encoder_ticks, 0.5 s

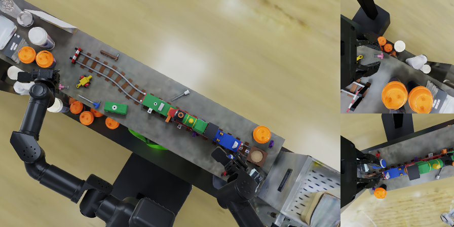R joints -145 -43 122 -119 -75 68 33, 449 -205 187, 25 0 -97, 95 -20 25, 29. L joints -17 99 -30 -72 -174 -10 77, 294 744 49, -8 15 -98, 86 51 1, 44. Camera 389 102 1438, 6 4 -100, 52 -85 0
400,1558,3441,692,1197,2823,2424,29,1858,3177,1705,1229,72,1933,2919,44

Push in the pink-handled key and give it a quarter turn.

400,1558,3441,692,1197,2823,2424,30,1865,3176,1701,1230,75,1933,2911,44
